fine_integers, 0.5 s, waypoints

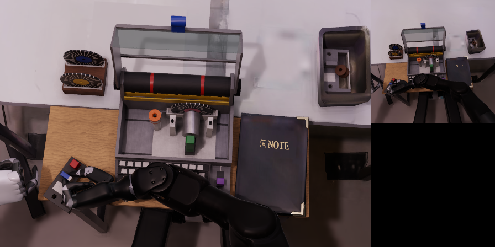R 407 221 38, 55 64 -53, -76 65 -1, 9, tips -28 96 159, -33 131 172, -34 100 113, -51 109 108, -69 116 101. L 418 305 92, 76 -17 -62, -21 -98 1, 37, tips -11 106 153, -10 169 148, 8 124 97, 22 122 94, 44 125 93. Camera 157 -28 1267, 28 -1 -96, -2 -100 0
40670,22139,3761,-9179,19734,4993,918,-2793,9587,15857,-3269,13087,17243,-3448,9971,11288,-5070,10853,10797,-6949,11603,10088,41831,30499,9239,27263,-2892,13129,3662,-1092,10571,15302,-984,16949,14768,759,12380,9703,2250,12240,9351,4397,12498,9345

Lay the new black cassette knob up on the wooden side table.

40259,22364,2834,-9259,19722,5061,0,-2795,9575,15863,-3269,13090,17244,-3442,9974,11276,-5070,10853,10796,-6948,11603,10085,41839,30495,9243,27256,-2892,13121,4227,-1091,10619,15290,-980,16903,14765,758,12380,9703,2250,12240,9350,4397,12498,9344
